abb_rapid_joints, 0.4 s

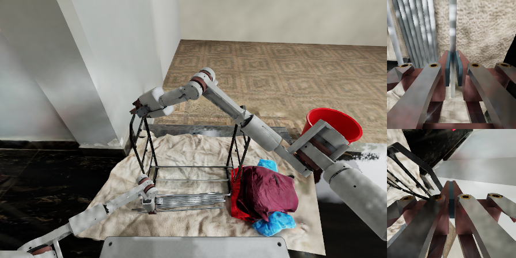R joints 166 -99 -142 -66 53 63 -86, 643 225 592, 44 70 -57, 30 48 82, 0. L joints -102 -85 143 -74 -13 78 37, 484 206 57, 0 0 -100, -100 -6 0, 8. Torso joints 84. Base. Camera 113 1 1029, 71 0 -71, 0 -100 0
T_ROB_R: MoveAbsJ [165.8,-99.2,-141.9,-66.2,53.5,63.2,-86.1], vmax, fine, tool0;
T_ROB_R: g_MoveTo 0.0;
T_ROB_L: MoveAbsJ [-101.8,-84.7,143.2,-74.2,-12.8,77.5,37.0], vmax, fine, tool0;
T_ROB_L: g_MoveTo 8.0;
Set_torso [84.0];
Set_base [0.0,0.0,0.0];

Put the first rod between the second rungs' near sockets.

T_ROB_L: MoveAbsJ [-100.3,-87.4,141.5,-89.5,0.6,85.4,21.1], vmax, fine, tool0;
T_ROB_L: g_MoveTo 0.0;
